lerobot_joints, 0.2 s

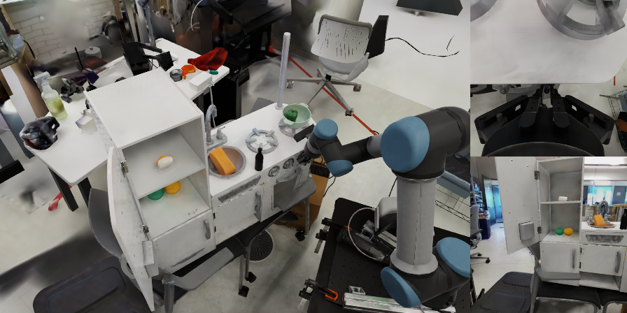R joints -224 -64 117 -162 -95 -13, 513 -332 212, 18 -29 -94, -54 -83 15, 15. Camera 371 689 1312, 28 -62 -74, -91 -42 0
{"j1.pos": -223.7, "j2.pos": -63.9, "j3.pos": 116.5, "j4.pos": -161.9, "j5.pos": -94.6, "j6.pos": -12.8, "grip.pos": 17}

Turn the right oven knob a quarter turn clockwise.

{"j1.pos": -227.8, "j2.pos": -65.1, "j3.pos": 116.7, "j4.pos": -158.8, "j5.pos": -84.6, "j6.pos": -13.8, "grip.pos": 17}
